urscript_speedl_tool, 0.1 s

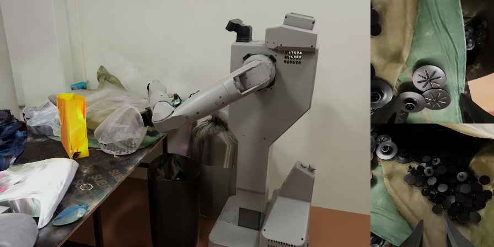R -84 677 2003, -84 54 -7, -8 -1 100, 23. L -169 674 1853, 1 100 0, 80 0 -59, 64. Camera 741, 0 34 94, 100 0 0

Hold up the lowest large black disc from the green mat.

speedl(in_tool([-0.006, 0.010, 0.028, 0.01, -0.03, 0.00]), a=5) # right
rq_move(189) # right
speedl(in_tool([-0.010, -0.008, 0.012, 0.02, -0.02, -0.02]), a=5) # left
rq_move(74) # left
